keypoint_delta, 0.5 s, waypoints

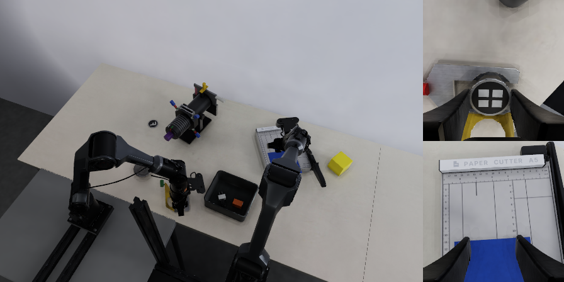R 290 1064 725, -6 89 46, 99 1 11, 51. L -118 1131 512, -3 100 -1, 16 0 -99, 45. Camera 1154, 0 82 58, 100 0 0

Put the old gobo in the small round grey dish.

R500500500504500501495500500 L418404553536498561540497469
